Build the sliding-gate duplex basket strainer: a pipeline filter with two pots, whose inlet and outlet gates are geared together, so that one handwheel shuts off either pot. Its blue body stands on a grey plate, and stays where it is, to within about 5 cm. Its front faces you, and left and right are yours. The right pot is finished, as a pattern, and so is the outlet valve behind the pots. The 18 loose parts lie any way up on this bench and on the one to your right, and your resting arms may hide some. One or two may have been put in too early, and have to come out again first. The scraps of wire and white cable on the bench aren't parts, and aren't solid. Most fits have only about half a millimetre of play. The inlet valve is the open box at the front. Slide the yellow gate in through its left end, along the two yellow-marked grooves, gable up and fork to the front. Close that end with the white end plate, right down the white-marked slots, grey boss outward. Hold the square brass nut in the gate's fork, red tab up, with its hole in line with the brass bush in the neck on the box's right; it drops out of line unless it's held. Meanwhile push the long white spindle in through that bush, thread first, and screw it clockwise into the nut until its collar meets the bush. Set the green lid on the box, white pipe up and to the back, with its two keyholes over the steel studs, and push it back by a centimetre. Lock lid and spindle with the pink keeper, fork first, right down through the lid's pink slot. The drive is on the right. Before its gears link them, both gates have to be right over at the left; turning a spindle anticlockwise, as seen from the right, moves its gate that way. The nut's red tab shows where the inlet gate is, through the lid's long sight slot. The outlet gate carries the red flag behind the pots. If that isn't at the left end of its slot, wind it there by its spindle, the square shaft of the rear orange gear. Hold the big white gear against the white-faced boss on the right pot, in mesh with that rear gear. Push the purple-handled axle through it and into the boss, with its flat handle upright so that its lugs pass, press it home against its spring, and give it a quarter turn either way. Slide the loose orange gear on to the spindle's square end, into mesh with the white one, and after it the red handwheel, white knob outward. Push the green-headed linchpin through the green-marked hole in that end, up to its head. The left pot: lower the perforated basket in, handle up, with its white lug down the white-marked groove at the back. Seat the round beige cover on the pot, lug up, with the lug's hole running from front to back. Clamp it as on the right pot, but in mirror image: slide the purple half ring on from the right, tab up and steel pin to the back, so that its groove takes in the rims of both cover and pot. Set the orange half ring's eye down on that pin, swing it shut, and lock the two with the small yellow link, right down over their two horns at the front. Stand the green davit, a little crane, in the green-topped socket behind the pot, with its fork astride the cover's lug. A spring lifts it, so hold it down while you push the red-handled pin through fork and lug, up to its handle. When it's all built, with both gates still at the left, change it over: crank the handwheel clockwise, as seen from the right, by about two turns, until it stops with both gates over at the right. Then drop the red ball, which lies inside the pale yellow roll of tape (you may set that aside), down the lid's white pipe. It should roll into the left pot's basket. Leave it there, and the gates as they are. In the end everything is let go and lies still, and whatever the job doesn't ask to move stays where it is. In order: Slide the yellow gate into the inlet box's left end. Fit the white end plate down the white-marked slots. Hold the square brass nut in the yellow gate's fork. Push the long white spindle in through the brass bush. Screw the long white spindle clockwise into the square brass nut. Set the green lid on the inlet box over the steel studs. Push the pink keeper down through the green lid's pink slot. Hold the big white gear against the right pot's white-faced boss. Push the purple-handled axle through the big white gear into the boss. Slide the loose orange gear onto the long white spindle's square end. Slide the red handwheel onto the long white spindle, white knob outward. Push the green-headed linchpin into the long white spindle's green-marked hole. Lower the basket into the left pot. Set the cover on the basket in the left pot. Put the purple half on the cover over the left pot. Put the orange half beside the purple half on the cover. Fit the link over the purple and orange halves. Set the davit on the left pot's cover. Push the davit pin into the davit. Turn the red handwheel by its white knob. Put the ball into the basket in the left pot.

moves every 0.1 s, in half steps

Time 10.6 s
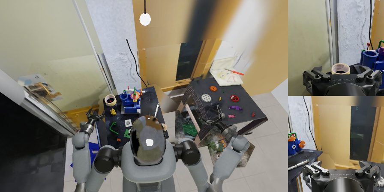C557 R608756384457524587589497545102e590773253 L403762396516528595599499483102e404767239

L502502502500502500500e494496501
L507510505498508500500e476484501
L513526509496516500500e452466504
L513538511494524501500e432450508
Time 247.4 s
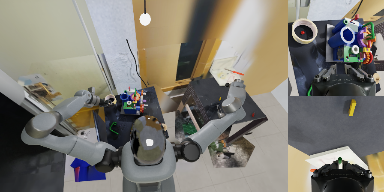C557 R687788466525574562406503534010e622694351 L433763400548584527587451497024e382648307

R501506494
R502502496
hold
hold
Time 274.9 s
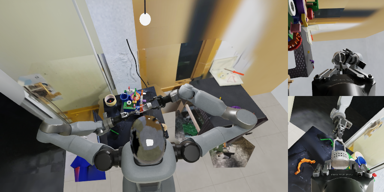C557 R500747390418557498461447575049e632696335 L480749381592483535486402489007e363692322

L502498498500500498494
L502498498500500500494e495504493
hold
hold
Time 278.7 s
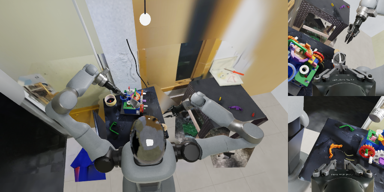C557 R529771379425565489466475590023e639705316 L461731400569568478529445422007e399647335

R519536490489504495500 L478490537521522526494
R519538490491504495500 L478492539519522526494
R519538488491504495500 L480494539519520526494
R517536488489506495500 L482500540519520524494e542486515
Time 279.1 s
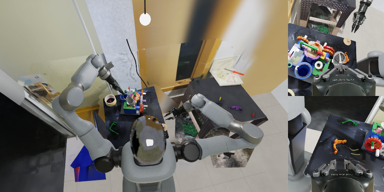C557 R532777377426566487467481592023e639706316 L457730406553582478525460412007e407644337

R517536490489506495500 L482504538519522524494e548486515
R517538490491504495500 L481510540519522526494
R517538490491504495500 L481514540519520526494
R515536490489506495500 L485518542519520526494
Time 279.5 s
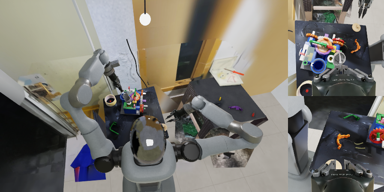C557 R535784375428568485470488594023e639706316 L453732413533593483516477404007e416641340

R515538492489506495500 L487520544519522526494
R513536490491504495500 L491524543517522524494
R513532492491504495500 L492526537514518520494e516506516
R509524493494504497500 L493522529512512515494e503508512
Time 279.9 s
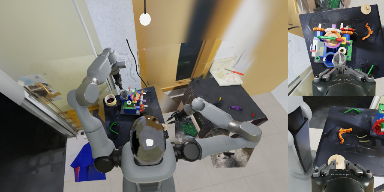C557 R538791374430569483473496596023e638706317 L450737422513599493503492400007e424641343

R507520495496504496500 L499518522509510511494
R506516495 L498518518507508509494
R504514496496502498500 L500516514505508507494
R504512496 L497514512503506508494e493510509
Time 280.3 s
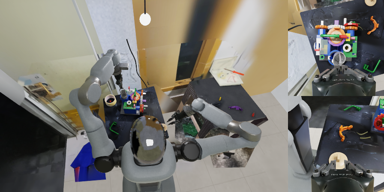C557 R539794373431570483475498597023e638706317 L450740425505600497498497400007e426641344

R504510496 L499512510503504506494e487512510
R504510498498500498500 L503510510504504502494
R504510498 L497508512504504504494
R502510496498502498500 L497510510502504504494
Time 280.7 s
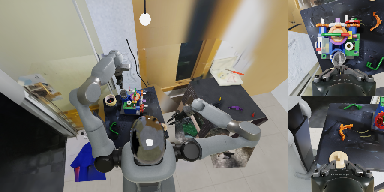C557 R539795373431570483475499597023e638706318 L450741427503600499495499400007e424642345

R502508496 L499508510502504504494
R502506496 L499506506
R502504496 L498502504e488506503
R502504498 Le486506502
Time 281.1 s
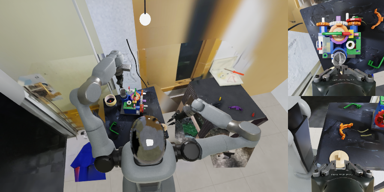C557 R540795373431571483476500597023e638706318 L449742428501600500493500400007e424643346

hold
hold
hold
hold
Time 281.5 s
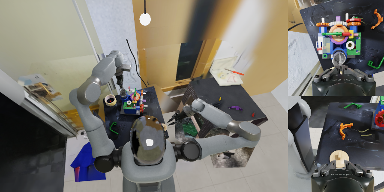C557 R540796373431570483476500597023e638706318 L449742428501600499493500400007e424643346

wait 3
L504502500502498502494
L506504499
L506504497
L504502500
